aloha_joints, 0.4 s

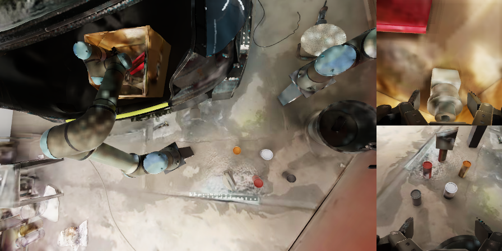R joints 266 -73 123 -135 -126 -90, -449 -419 499, 12 58 -81, 99 -7 10, 87. L joints 74 -68 96 -143 -83 -17, 725 439 632, 44 0 -90, -5 100 -2, 71. Camera -86 63 1444, 21 19 -96, -47 -84 -27
[1.291, -1.192, 1.676, -2.504, -1.457, -0.293, 0.81, 4.639, -1.276, 2.151, -2.363, -2.199, -1.564, 0.99]

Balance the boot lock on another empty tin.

[1.293, -1.182, 1.672, -2.510, -1.458, -0.292, 0.35, 4.639, -1.276, 2.151, -2.363, -2.199, -1.564, 1.00]
